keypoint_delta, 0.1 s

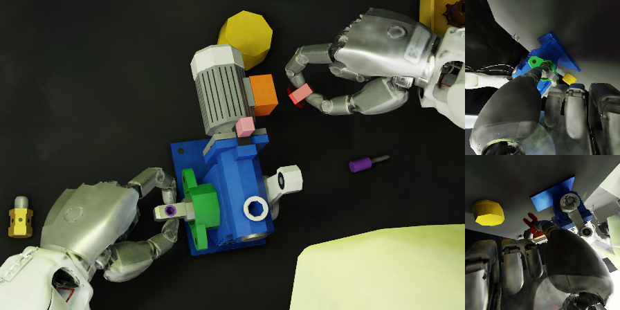R 283 775 336, -46 88 -16, 57 15 -80, 10, tips -43 -88 193, -40 -105 194, -22 -77 100, -1 -79 92, 17 -86 81. L 133 824 189, 77 61 18, -24 1 97, 14, tips -42 87 192, -41 109 194, -21 76 100, 0 78 94, 19 84 83. Camera 900, 23 93 30, 97 -24 0

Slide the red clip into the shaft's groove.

R524514478472475477455468489 L500500500504500487498500513t500500500i500500500m500500500
